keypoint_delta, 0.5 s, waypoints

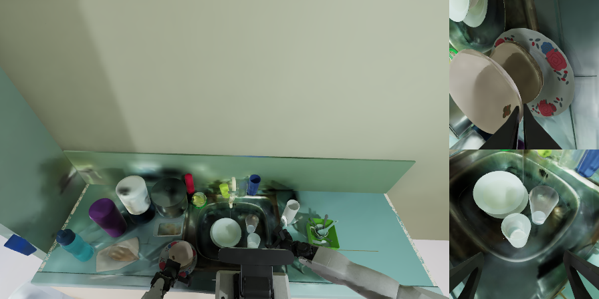R 255 1148 475, -53 65 55, 72 0 70, 89. L -229 1178 353, 6 84 54, -31 53 -79, 5. Camera 1305, 1 71 70, 100 -1 0

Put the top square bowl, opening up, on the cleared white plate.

R500500500496499497503499503 L501488499502496507499501499
